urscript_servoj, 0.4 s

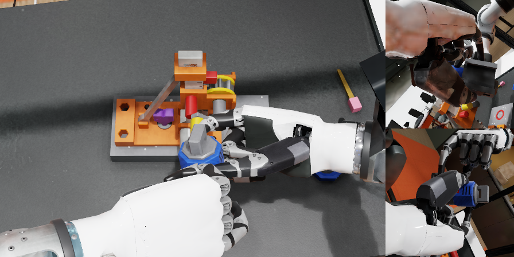R joints -28 -23 -2 8 22 40 63, 285 -2 234, -32 90 28, 79 42 -44, 42, tips 11 75 185, 0 133 184, -11 82 116, -28 85 117, -46 87 119. L joints -33 68 -20 -34 57 -43 -4, 240 8 214, 52 -33 -79, 27 94 -21, 59, tips 6 -65 187, -4 -141 182, -16 -83 118, -33 -83 117, -51 -87 118. Camera 94 36 769, 39 -5 -92, -14 -99 0
servoj([-0.4914, -0.4082, -0.0267, 0.1315, 0.3918, 0.6968, 1.0965]) # right
rq_move(144) # right
set_thumb([0.011, 0.075, 0.185]) # right
set_index([0.000, 0.133, 0.184]) # right
set_middle([-0.011, 0.082, 0.116]) # right
set_ring([-0.028, 0.085, 0.117]) # right
set_little([-0.046, 0.087, 0.119]) # right
servoj([-0.5826, 1.1835, -0.3525, -0.5998, 0.9893, -0.7483, -0.0714]) # left
rq_move(103) # left
set_thumb([0.006, -0.065, 0.187]) # left
set_index([-0.004, -0.141, 0.182]) # left
set_middle([-0.016, -0.083, 0.118]) # left
set_ring([-0.033, -0.083, 0.117]) # left
set_little([-0.051, -0.087, 0.118]) # left

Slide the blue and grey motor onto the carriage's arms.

rq_move(255) # right
servoj([-0.6144, 1.2907, -0.2897, -0.6358, 0.8256, -0.7477, -0.0921]) # left
rq_move(84) # left
